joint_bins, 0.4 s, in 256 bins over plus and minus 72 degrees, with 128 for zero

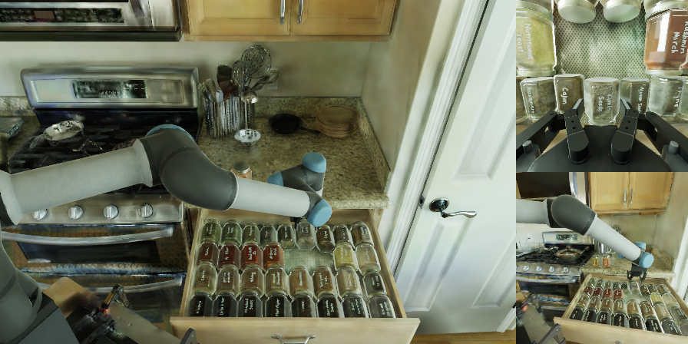R joints -210 3 30 -122 -90 121, 809 -305 -59, 0 0 -100, -50 87 0, 58. Camera -99 -640 917, 68 40 -61, 51 -86 0

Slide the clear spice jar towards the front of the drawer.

128 129 127 128 128 128 174
